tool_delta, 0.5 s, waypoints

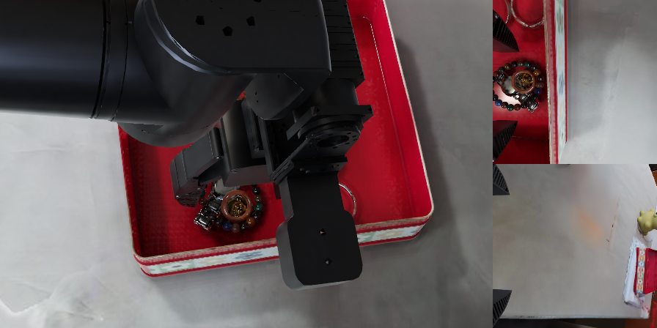R 449 544 228, -28 58 77, 93 -2 36, 94. L -14 685 205, -25 97 -4, -95 -26 -17, 76. Camera 718, 0 95 32, 100 0 0

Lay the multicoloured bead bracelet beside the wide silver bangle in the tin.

L502499514500500500485
